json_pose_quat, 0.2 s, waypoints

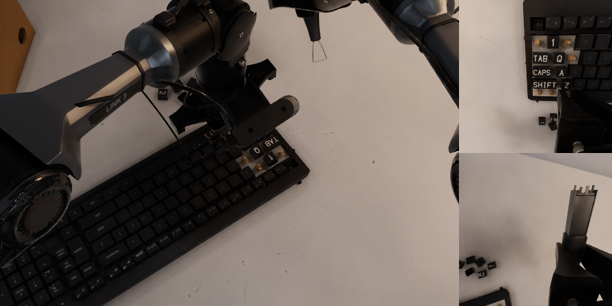R 556 -67 109, 54 19 -82, 34 -94 0, 24. L 386 35 46, 6 -3 -100, -59 80 -7, 14. Camera 21 -1 674, 45 4 -89, 6 -100 -2
{"right": {"position": [0.556, -0.067, 0.109], "rotation": [0.051, -0.939, -0.164, -0.298], "gripper": 0.024}, "left": {"position": [0.386, 0.035, 0.046], "rotation": [0.024, -0.312, 0.949, -0.026], "gripper": 0.014}}

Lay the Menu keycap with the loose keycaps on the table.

{"right": {"rotation": [0.051, -0.940, -0.163, -0.297], "gripper": 0.000}, "left": {"position": [0.384, 0.034, 0.062], "rotation": [0.027, -0.315, 0.948, -0.029], "gripper": 0.012}}
